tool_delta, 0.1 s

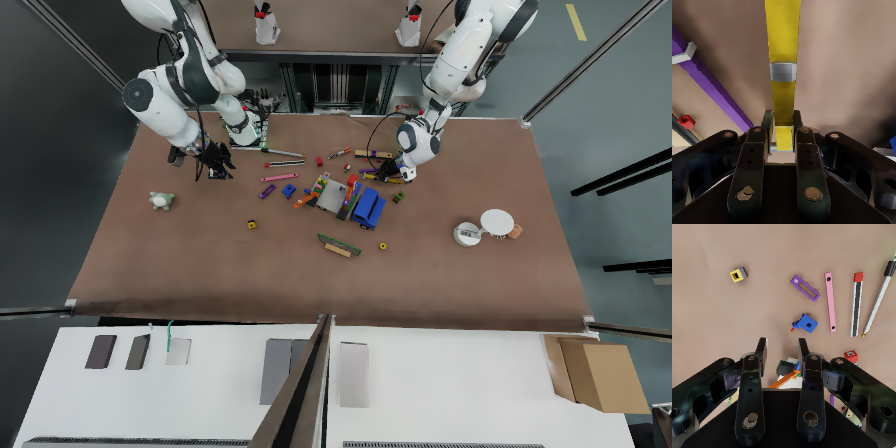R -389 689 435, 9 99 8, 7 -9 99, 33. L 217 989 591, -48 87 11, -23 0 -97, 16. Camera 1053, 0 95 31, 100 0 0

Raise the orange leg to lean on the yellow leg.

R500500500500500500500 L500500498500500500484
